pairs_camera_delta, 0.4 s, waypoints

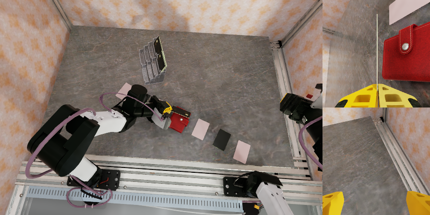R 430 -15 550, 30 -48 82, 93 35 -13, 66. L 34 7 762, 85 -2 52, -26 85 46, 0. Camera 780, 1 -37 -93

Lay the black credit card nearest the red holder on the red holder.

R: position x=+0 y=+0 z=+0 grip=+1 | L: position x=+1 y=+12 z=-9 rotation rx=-0.1 ry=+4.0 rz=+6.2 grip=-1
